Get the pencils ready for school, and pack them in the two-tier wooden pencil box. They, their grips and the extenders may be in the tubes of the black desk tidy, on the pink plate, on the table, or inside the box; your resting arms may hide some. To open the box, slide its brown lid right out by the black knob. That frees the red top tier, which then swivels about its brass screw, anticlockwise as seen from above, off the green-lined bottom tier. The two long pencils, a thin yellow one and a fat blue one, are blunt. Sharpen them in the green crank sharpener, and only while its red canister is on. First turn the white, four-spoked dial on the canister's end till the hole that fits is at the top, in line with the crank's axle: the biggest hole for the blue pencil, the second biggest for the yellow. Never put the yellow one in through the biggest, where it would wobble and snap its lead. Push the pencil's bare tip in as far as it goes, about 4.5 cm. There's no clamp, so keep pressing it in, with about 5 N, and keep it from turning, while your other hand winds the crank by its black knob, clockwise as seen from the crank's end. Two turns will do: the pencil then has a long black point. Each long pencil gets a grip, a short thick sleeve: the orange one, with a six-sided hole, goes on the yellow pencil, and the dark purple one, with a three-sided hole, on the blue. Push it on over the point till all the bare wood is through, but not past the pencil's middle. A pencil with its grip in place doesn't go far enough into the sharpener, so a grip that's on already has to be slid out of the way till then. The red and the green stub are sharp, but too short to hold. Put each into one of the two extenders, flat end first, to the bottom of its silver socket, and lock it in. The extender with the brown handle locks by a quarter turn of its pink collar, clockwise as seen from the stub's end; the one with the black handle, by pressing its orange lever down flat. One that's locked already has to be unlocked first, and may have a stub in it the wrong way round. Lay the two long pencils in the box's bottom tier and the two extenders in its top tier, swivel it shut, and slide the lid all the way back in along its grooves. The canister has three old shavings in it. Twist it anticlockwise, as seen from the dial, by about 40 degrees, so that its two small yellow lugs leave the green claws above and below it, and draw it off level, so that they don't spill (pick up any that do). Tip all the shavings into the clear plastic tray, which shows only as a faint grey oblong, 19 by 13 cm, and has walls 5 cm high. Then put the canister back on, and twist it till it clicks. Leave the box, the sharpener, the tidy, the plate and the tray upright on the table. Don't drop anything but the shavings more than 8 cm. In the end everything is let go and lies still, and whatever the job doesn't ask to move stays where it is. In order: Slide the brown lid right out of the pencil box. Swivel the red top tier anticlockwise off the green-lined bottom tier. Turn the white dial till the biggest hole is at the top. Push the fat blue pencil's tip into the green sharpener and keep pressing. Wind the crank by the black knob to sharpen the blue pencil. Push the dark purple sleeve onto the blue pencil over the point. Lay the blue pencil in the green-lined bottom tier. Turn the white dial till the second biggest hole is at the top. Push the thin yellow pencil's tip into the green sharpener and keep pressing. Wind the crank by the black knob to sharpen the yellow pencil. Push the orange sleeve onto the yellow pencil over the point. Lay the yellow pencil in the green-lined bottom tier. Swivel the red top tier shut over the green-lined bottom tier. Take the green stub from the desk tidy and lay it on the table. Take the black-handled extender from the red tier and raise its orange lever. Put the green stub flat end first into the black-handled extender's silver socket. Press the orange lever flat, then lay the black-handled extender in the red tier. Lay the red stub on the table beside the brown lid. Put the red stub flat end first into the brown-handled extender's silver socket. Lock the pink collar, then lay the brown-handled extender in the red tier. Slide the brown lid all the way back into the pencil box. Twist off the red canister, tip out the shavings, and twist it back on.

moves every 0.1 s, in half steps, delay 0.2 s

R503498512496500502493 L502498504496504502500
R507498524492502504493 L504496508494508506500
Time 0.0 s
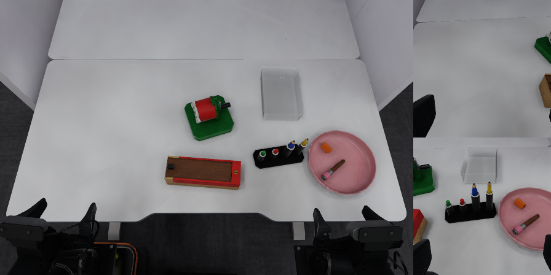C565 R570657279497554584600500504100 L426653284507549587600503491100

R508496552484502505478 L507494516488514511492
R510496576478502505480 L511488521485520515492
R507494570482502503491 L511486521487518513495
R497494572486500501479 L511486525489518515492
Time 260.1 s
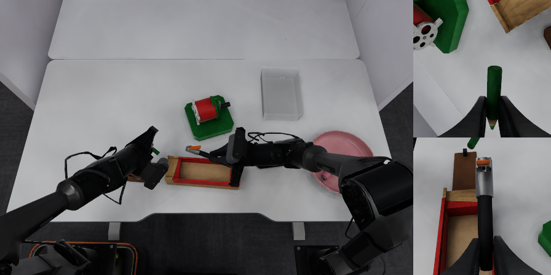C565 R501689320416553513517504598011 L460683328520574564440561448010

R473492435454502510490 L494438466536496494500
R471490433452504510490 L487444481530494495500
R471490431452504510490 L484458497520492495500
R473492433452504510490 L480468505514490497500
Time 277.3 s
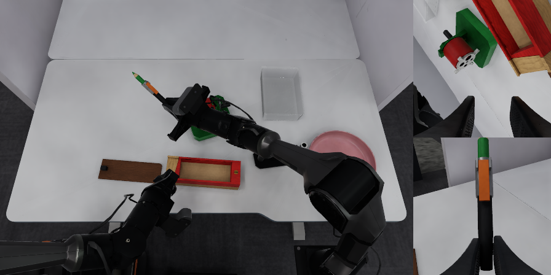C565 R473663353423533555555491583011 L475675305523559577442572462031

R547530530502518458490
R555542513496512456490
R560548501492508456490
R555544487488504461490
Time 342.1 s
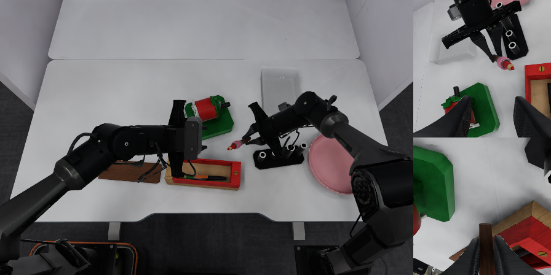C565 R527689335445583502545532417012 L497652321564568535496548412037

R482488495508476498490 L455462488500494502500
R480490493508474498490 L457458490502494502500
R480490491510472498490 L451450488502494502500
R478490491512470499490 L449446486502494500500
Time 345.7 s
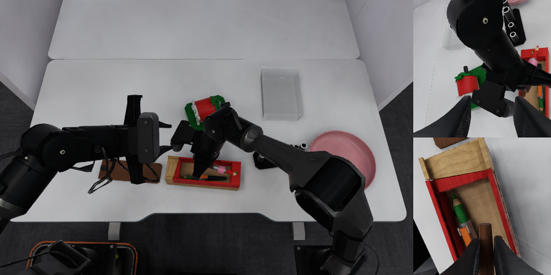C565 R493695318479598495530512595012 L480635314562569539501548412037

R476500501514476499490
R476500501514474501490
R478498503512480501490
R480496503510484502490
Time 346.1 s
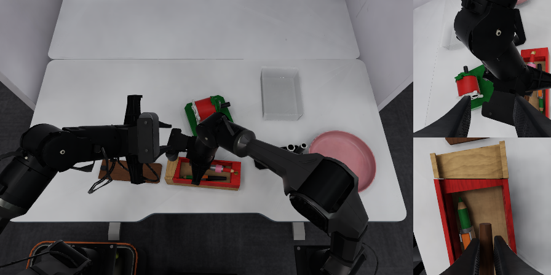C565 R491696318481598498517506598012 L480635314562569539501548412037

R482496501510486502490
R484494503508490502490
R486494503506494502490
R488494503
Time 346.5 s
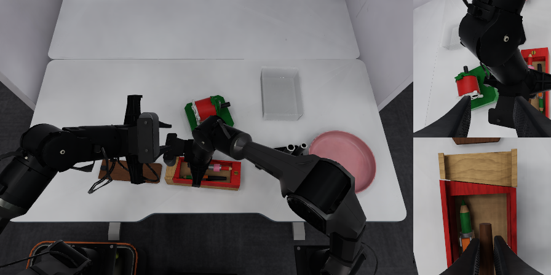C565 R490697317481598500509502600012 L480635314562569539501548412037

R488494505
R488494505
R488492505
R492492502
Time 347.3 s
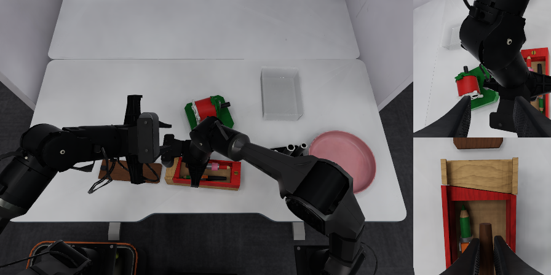C565 R489696318481598501508500600012 L480635314562569539501548412037

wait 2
R498508500
R494516502
R492528502500502500490
R494534502
R496532500
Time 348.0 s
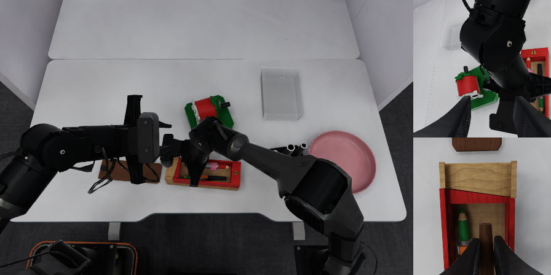C565 R488698318481598501508500600012 L480635314562569539501548412037

R500524498
R504524496
R506524496
R506526494
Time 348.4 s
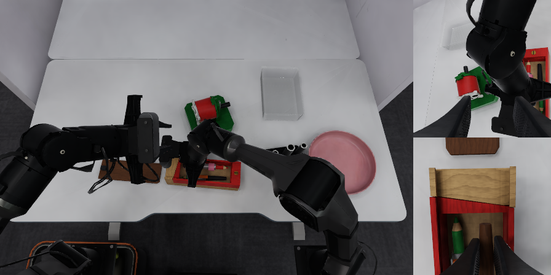C565 R486701319480598503508499600012 L480635314562569539501548412037

R506526494
R506524494
R506524494
R506518494496502498514
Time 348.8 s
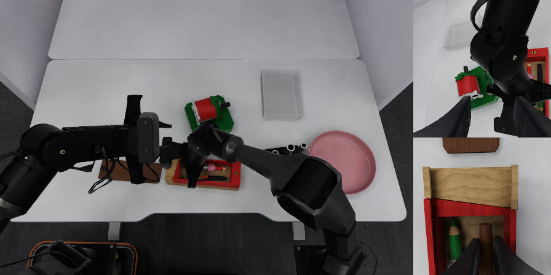C565 R486704319480598503508499600012 L480635314562569539501548412037

R508514494496502498506
R508510494
R508508494
R508510494
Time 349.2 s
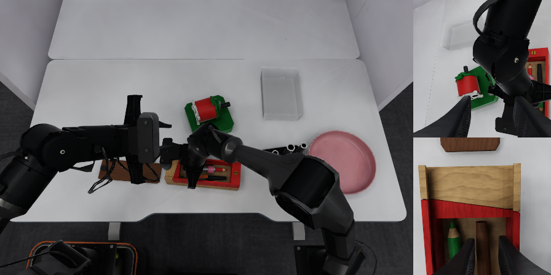C565 R486705319480598503508499600018 L480635314562569539501548412037

R508510494
R506508496
R504504498
hold
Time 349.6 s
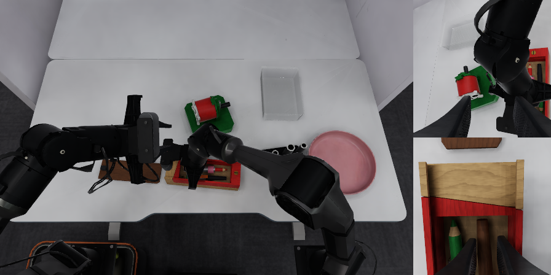C565 R487706319481598502508499600017 L480635314562569539501548412037

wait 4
L492512502498500504500
L482524503496500506500
R500496500 L466548506493500512500
R500490500 L452568502489502519500
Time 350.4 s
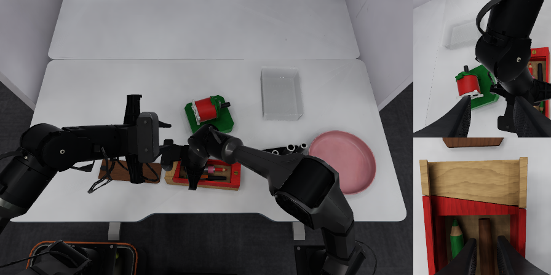C565 R487706318481598502509500600017 L479635315561569540503548412037

R500488500 L454570498487502519500
R500480500 L454572496485502517500
R500472500 L452574496485502517500
R500464502 L448578496483504519500
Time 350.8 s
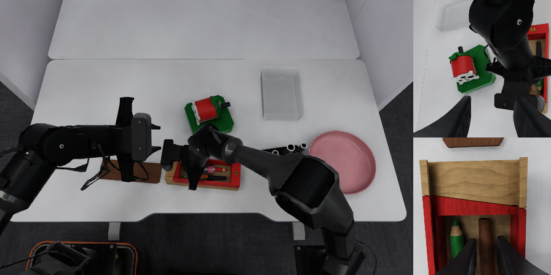C565 R487706318481598501509500600017 L471645317554576537500544410037

R496464504 L466558494487504515500
R494468506 L464556494487504515500
R496470504 L458564496487502515500
R496470504 L446576497485502519500
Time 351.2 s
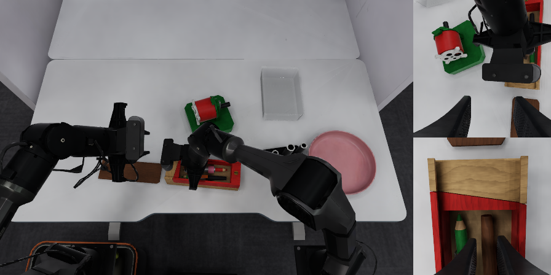C565 R487704318482598500508501600017 L463654318547582533498539408037

R496474506 L462558492489504515500
R496478506 L462556494489504515500
R498482506 L456562498489504517500
R498482506 L446574501485502519500
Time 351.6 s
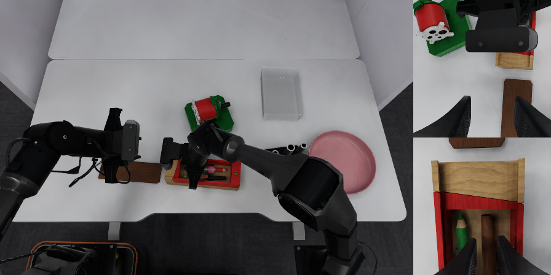C565 R487702318482598500508501600017 L456663319540587528495533406037

R496482506 L462554498489502515500
R496484504 L462554498491502514500
R498490504 L456560498489502515500
R500496502 L446572501487502517500
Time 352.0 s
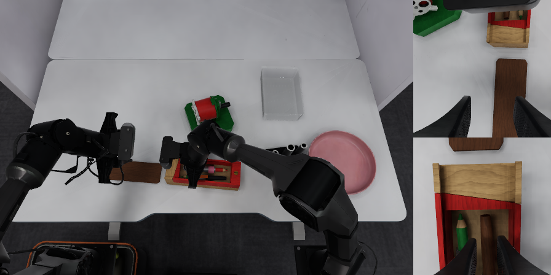C565 R487701318481598501509500600017 L449672320533592523494527404037

L460554496491504512500
L460554496491504514500
L456560498489502517500
L446570499485502519500
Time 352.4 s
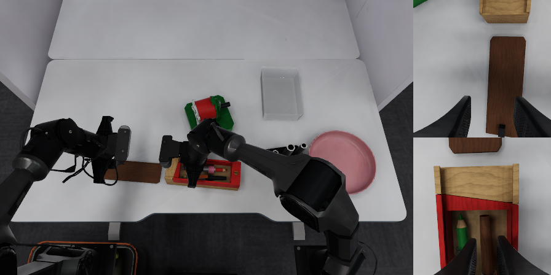C565 R487700318481598501509501600017 L442681321526595519493521403037

L462552496489502513500
L460552494489502513500
L456560496489502515500
L448568496487502517500
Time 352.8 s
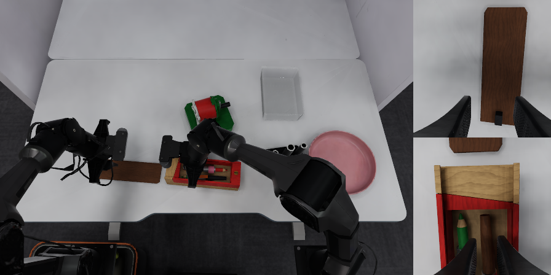C565 R487700318481598501509501600017 L434690322518597514493515401037

L462552492489504513500
L466546492489504513500
L468542492488502511500
L468542492490502510500
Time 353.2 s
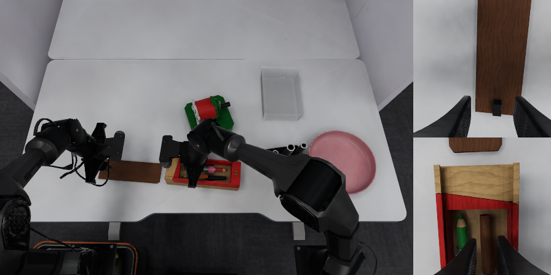C565 R487700318481598501509501600017 L427699323510599509492510401037

L472536493492502508500
L478530493492500508500
L484524491492500506500
L486520491492500504500
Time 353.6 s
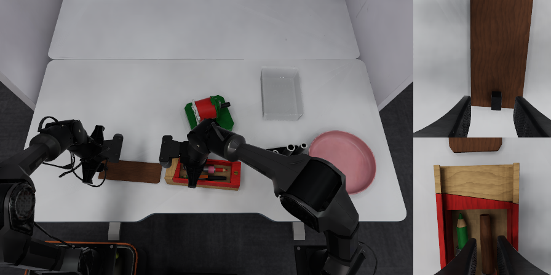C565 R487700318481598501509501600017 L423705324505600505491506401037

L488516493494500504500
L488516495494502504500
L488514497496502504500
L486514497496502504500
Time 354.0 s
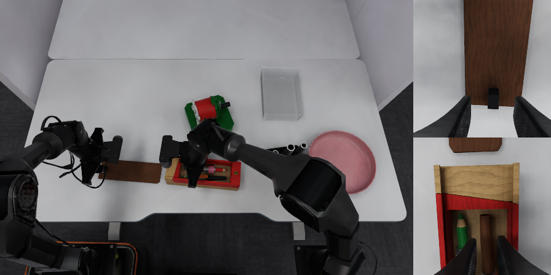C565 R487700318481598501509501600017 L421708323503600503491503400037

L490510496
L496506494
L498502494
L500502494
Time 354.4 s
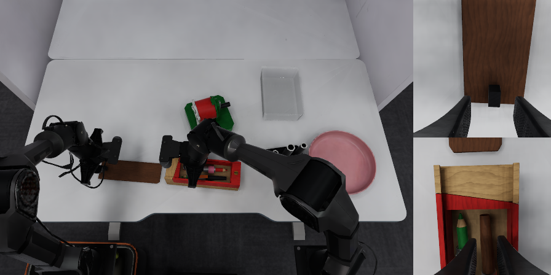C565 R487700318481598501509501600017 L419709324501600502491502400037

L500502494
L500502494
L500500494
L500500494
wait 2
L500506498498500500495
L500512498498500500495
L502520498498500500493
L502524500
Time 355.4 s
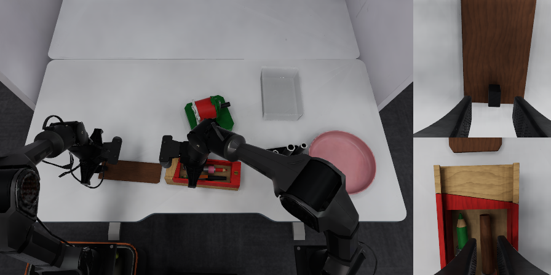C565 R487700318481598501509501600017 L419710323501600501491501400033

L502524500
L500516498
L500516496
L500518496
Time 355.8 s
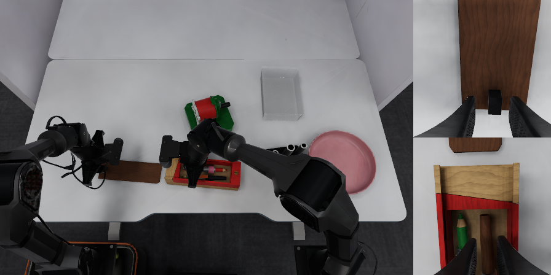C565 R487700318481598501509501600017 L419713324501600501491501400029

L502520496
L502516496
L500512498
L500512496
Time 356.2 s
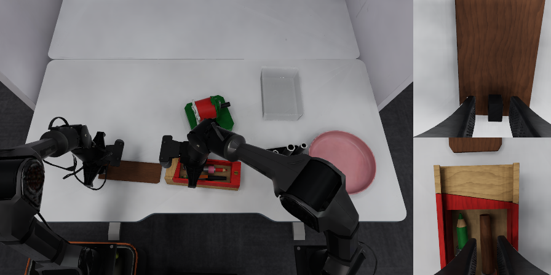C565 R487700318481598501509501600017 L419716324501600501491501400029

L502508496
L502506496
L502504496500500500471
L502504496500500500471
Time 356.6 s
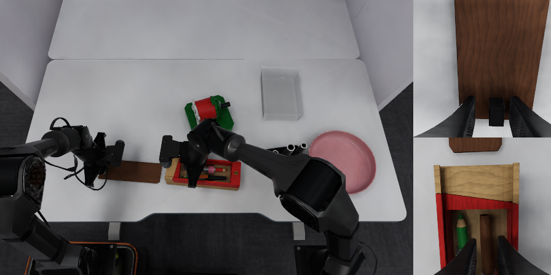C565 R487700318481598501509501600017 L419717324501600501491501400029

L502504496500500500486
L502502496500500500489
L502502496500500500489
L502504496500500500489
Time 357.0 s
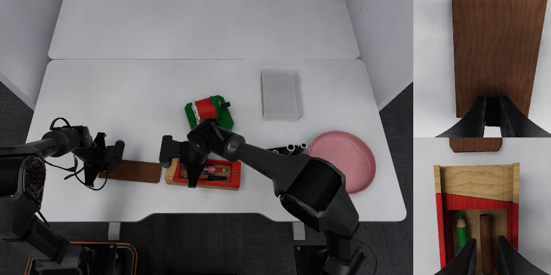C565 R487700318481598501509501600017 L419717324501600501491501400012

L502502496
L500502496
L500502496
L502502496
L500502496
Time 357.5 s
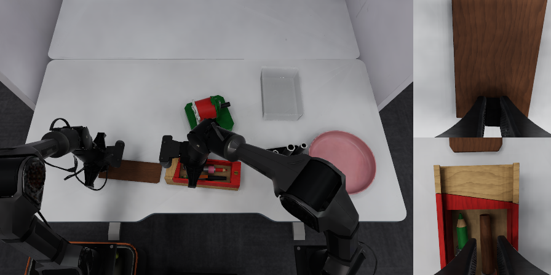C565 R487700318481598501509501600017 L419717324501600502491502400012

L500502496
L500502496
L500502496
L500502498
L500502496
L502502496
L500502498
L500502498
R508494500500500504506 L500496496
R516488499500500506506 L500488496
R530478495501500512520 L502466494
R542470492501500516517 L502444494500496500490
R546472490501500520527 L504418490500492500490
